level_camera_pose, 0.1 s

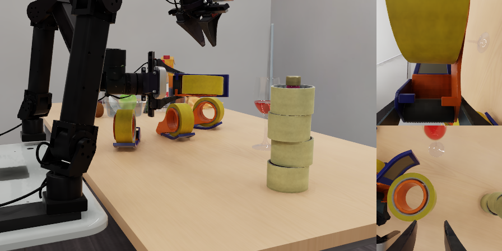R 45 -11 1027, 33 88 33, 69 2 -73, 31. L -26 104 1159, 96 5 28, -1 99 -13, 60. Camera 288, 0 18 98, 100 0 0
R511497507533588533569502427031 L493526540596505528499599487060

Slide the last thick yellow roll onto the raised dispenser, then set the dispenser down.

R509494503535587535569502427032 L493529539594510533499597475019
